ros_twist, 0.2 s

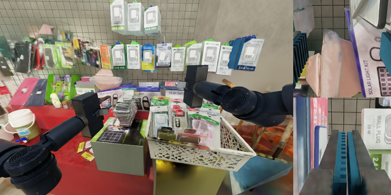R 651 -171 572, 99 9 -9, 9 0 100, 2. L 586 200 483, 97 -23 1, 1 0 -100, 45. Base. Camera 138 3 690, 93 1 -38, 2 -100 0

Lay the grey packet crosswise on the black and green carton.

right_twist: {linear: {x: 0.000, y: 0.000, z: 0.000}, angular: {x: 0.00, y: 0.00, z: 0.00}}
right_gripper: {position: 0.002}
left_twist: {linear: {x: 0.008, y: 0.010, z: 0.004}, angular: {x: -0.02, y: 0.00, z: 0.05}}
left_gripper: {position: 0.045}
cmd_vel: {linear: {x: 0.000, y: 0.000}, angular: {z: 0.00}}
